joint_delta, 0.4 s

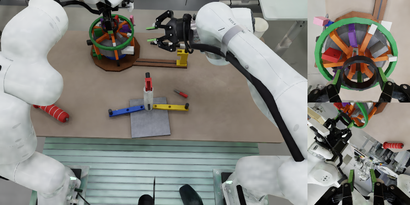R joints 1 -21 29 -129 83 134 45, 449 14 355, 23 86 -46, -78 -12 -61, 31. L joints -19 20 2 -85 -1 106 66, 634 203 192, 0 0 -100, -99 -16 0, 76. Camera -150 0 1036, 44 0 -90, 2 -100 1

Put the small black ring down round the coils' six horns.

R500500500500500500500501 L500521500531500484496461
